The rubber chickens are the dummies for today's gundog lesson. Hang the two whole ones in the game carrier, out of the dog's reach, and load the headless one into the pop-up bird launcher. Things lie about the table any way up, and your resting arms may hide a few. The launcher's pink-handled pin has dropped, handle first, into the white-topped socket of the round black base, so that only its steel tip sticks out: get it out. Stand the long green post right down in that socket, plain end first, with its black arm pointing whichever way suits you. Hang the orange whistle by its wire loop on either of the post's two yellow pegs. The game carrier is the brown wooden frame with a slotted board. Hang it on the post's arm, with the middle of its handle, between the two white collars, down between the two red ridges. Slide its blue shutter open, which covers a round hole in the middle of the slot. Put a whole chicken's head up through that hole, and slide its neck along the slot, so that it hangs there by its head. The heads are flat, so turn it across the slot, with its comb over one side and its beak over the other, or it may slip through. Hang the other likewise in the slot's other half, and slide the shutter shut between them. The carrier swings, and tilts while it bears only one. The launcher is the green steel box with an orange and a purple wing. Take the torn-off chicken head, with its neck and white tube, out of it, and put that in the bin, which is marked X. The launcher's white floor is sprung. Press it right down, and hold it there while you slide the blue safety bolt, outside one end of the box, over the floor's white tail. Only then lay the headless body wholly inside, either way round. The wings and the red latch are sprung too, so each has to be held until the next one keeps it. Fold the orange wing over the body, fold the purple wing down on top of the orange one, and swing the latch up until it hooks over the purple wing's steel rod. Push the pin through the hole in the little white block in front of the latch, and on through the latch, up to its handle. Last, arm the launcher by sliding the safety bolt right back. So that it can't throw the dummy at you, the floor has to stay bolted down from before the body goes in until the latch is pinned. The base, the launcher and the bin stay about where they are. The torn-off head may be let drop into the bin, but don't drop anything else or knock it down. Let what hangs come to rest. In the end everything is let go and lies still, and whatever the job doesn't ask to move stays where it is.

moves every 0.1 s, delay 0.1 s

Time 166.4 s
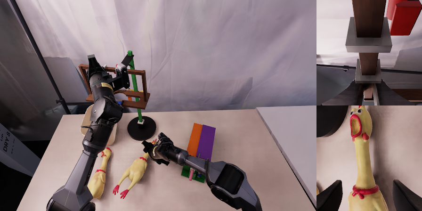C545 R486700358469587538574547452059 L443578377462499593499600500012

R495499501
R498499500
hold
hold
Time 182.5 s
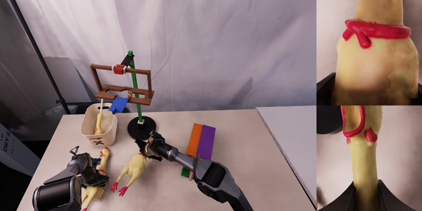C545 R480705364471589536581543459020 L417715322500599488600500497076

R546486502506485485490 L495460482502500501490
R536486502505488488490 L495469485
R532480505507489490490 L492476489506501503490
R532476506508490492490 L488479493511502505490
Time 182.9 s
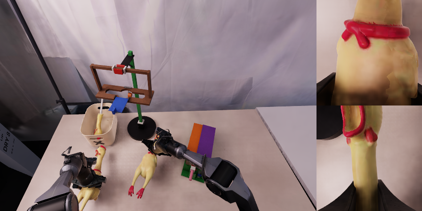C545 R491701366476589538590535473020 L416705317499600491600501500076

R533473507510489492490 L485479494514501506490
R530467511512490495490 L489482501516502505490
R526463514514491498490 L493485507517503504490
R523460514515492500490 L496487511517503504490
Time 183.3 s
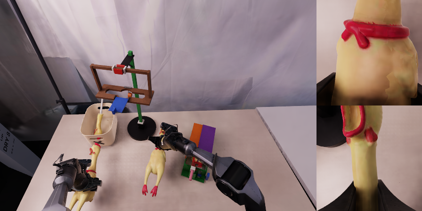C545 R500691370475586545593534487020 L413699315493600505600507500076

R516472509511494500490 L498491509513502503490
R513471509511495501490 L500491514514502502490
R513468510513495502490 L501490518516502502490
R513464511514495502490 L502489521518502502490
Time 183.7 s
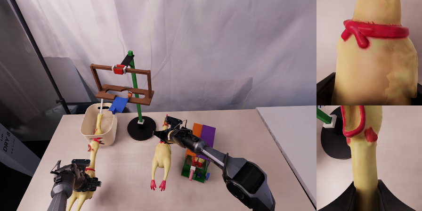C545 R504681374470579554593537498020 L412698318490598519599510499076

R512459511516496504490 L502488526520502503490
R511456510517496505490 L503488530521503503490
R509462508516496504490 L502488529519502503490
R508461507517496504490 L504486535520503503490
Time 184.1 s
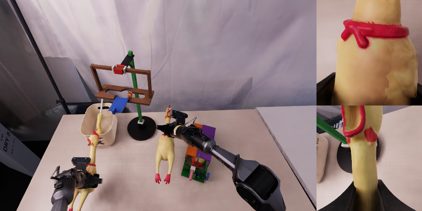C545 R508668379463566565590543508020 L413696326488592537599513500076

R507458507518496505490 L505485540522503504490
R506466505515496504490 L504486535519502504490
R504467503515496504490 L507487537518502504490
R503468501516496505490 L511487540518502503490
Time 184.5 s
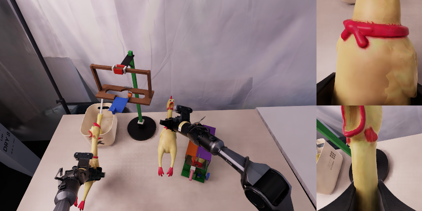C545 R509657382457552573587545519020 L414693336485583554598518499075

R502469500515497505490 L512487540518502502490
R500471499515497505490 L517486539518502501490
R499472498515496505490 L522486538517502500490
R499474498515496505490 L526486538517502500490
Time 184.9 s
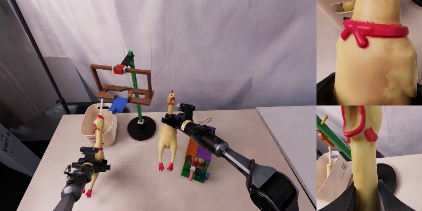C545 R509649382451538579583546530020 L420691348486573568598519499075

R499480498512497504490 L519487528514501499490
R498482496512497503490 L522486525513501498490
R496483495513496502490 L528485524513501496490
R495482494515495503490 L535484525514502496490
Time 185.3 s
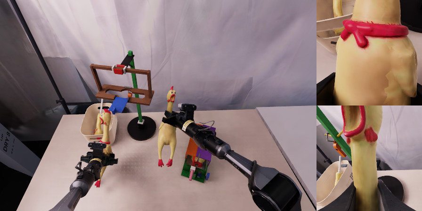C545 R508644382447526581580545539020 L429690356490564576598518498075

R496484494512496503490 L526485520512501496490
R495486493512496502490 L527484517512501496490
R494488493514496502490 L532482516513502494490
R493488492516495502490 L539481516514503494490
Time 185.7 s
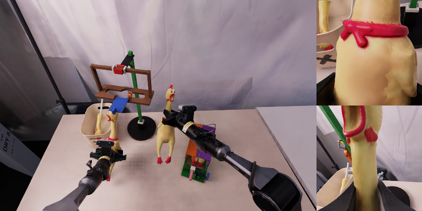C545 R506641381443513581577542548020 L439688361495557582599513497075

R494490493512496502490 L529484513511501495490
R493494493510497501490 L526484509510501495490
R493499493509497500490 L524484507509501495490
R492501493509497500490 L524484507509501495490
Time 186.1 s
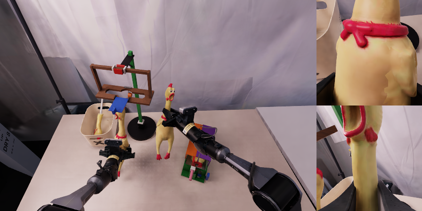C545 R506637380440501580575537555020 L450686364501550587599508494075

R492502494508497500490 L521485506508501495490
R493501494506497500490 L517486506508500495490
R494501494505498501490 L514486506507500496490
R494501494504498500490 L511487505506499497490
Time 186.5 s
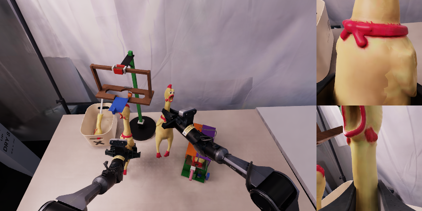C545 R505637379439495579574533559020 L456685365505546589600504493075

R494502494504498500490 L509488505506499497490
R493501493507497501490 L505488505505499498490
R492499491511497501490 L502488506505499499490
R492498490514497501490 L501488505505500499490
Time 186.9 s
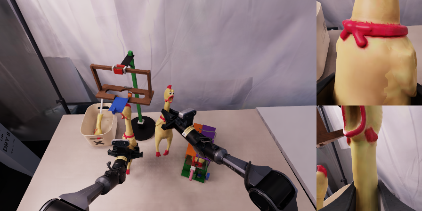C545 R504637379438490578573530562020 L458685364505545589600503493075

R493498490511497501490 L501488505505500500490
R494499492506498501490 L500488505504499499490
R495501494502498500490 L500489505504500500490
R495502495 L501490504504500500490
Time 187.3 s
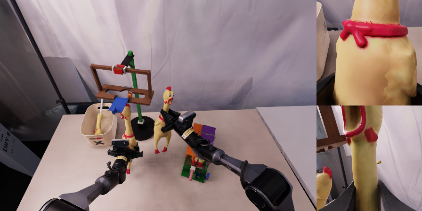C545 R503635377437481575571524566020 L458684365505544590600502493075

R496503496 L500491504503500500490
R496503496 L500493503
R497503496 L501496501
R497502497 L500498500
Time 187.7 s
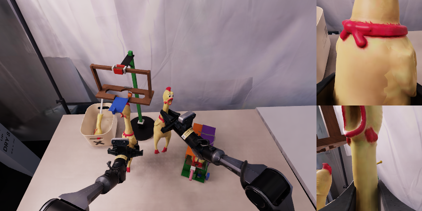C545 R503636377437481575571525566020 L458682366505542591600502494075

R498501499
hold
hold
hold
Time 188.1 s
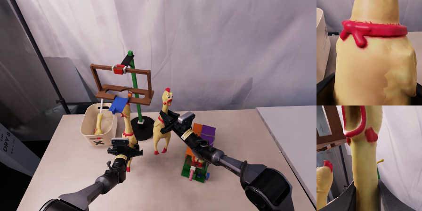C545 R502636376436481575571524567020 L458682366505541591600502494075

hold
L500496506503498501490
L500492513506496502490
L500489519508495503490
L499490521508494503490
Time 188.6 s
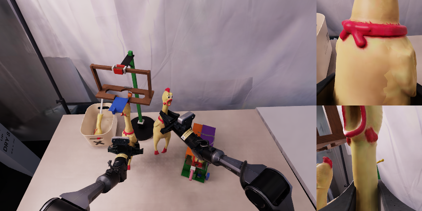C545 R502636376436481574570524567020 L458679369502536593600504496075

L500490521508494503490
L501490520508494503490
L502489519508493502490
L502489519508493501490
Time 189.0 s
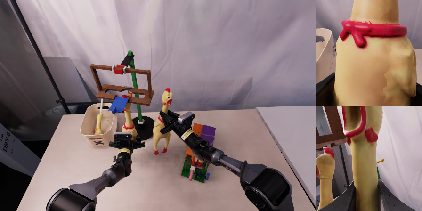C545 R502636376436481574570524567020 L458675376495527596600508503075

L502488518508493501490
L502488518507493501490
L502488517507493501490
L501487517507493501490
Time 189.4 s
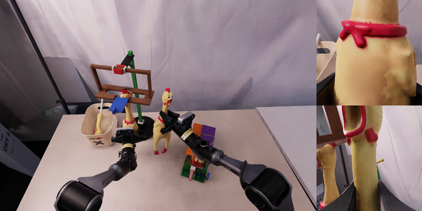C545 R502636376436481574570524567020 L459670382487519597599508511075

L499487516507493501490
L498486516507492501490
L497486515508492502490
L496484514508492502490
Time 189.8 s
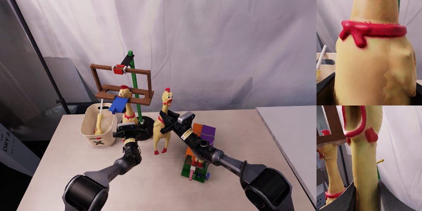C545 R502636376436481574570524567020 L458664388479510597598508520075

L496484512508492502490
L496484512508493502490
L495484510507493502490
L494483508506494502490
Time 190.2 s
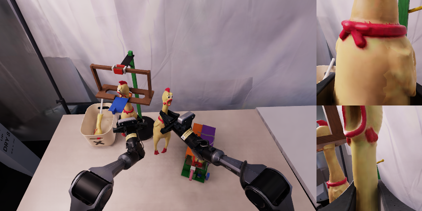C545 R502636376436481574570524567020 L456658392471500596596507529074

L492483505505494502490
L491483503504495502490
L491489502503497502490
L491494502
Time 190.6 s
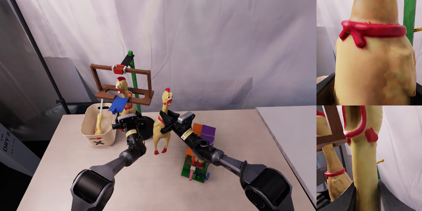C545 R502636376436481574570524567020 L455652393467495594594508533074

L491496502
L495496501
L499497501
L501498500
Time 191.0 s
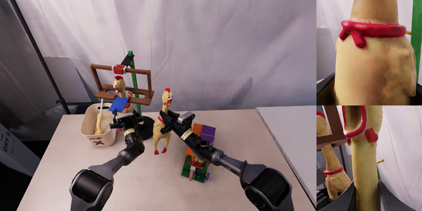C545 R502636376436481574570524567020 L452652393465495594593508535074

hold
hold
hold
hold
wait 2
